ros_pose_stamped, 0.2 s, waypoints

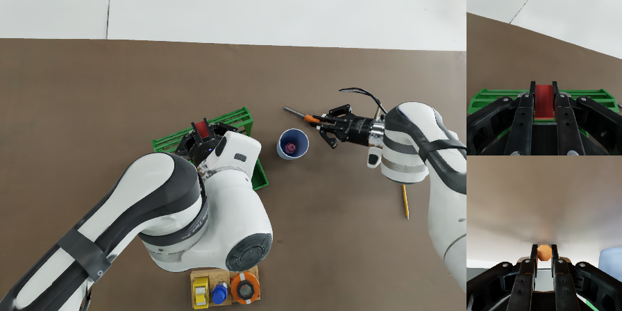R 692 -260 15, 34 72 -60, -90 43 0, 19. L 615 59 229, 67 27 -69, 38 -93 1, 23. Camera 449 0 875, 16 -2 -99, 2 -100 2
right_pose: {position: {x: 0.6917, y: -0.2599, z: 0.0148}, orientation: {x: -0.478, y: 0.756, z: 0.239, w: 0.378}}
right_gripper: {position: 0.0185}
left_pose: {position: {x: 0.6145, y: 0.0589, z: 0.2293}, orientation: {x: -0.902, y: -0.178, z: -0.388, w: 0.071}}
left_gripper: {position: 0.0228}

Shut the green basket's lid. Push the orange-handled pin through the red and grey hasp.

right_pose: {position: {x: 0.6899, y: -0.2602, z: 0.0461}, orientation: {x: -0.479, y: 0.756, z: 0.239, w: 0.376}}
right_gripper: {position: 0.0002}
left_pose: {position: {x: 0.5748, y: 0.0490, z: 0.2240}, orientation: {x: -0.884, y: -0.176, z: -0.425, w: 0.084}}
left_gripper: {position: 0.0003}
